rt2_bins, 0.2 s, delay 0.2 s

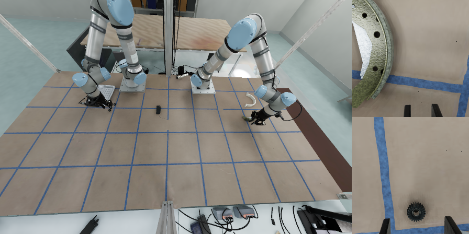R 340 -518 46, -1 1 -100, -8 -100 0, 56. L 488 707 66, 1 1 -100, 99 14 1, 24. Camera 866 9 805, -50 7 -86, 3 100 6

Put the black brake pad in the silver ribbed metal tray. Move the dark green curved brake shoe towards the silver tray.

0 128 128 128 128 128 128 93 128 128 128 129 128 128 185
